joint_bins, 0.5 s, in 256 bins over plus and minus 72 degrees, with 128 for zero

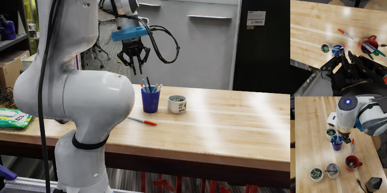R joints -1 3 2 -121 -14 122 -1, 543 -36 184, -5 -21 -98, -17 96 -20, 20. Camera -527 -234 529, 91 14 -38, 16 -99 0

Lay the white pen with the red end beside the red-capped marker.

132 139 127 142 123 112 143 59
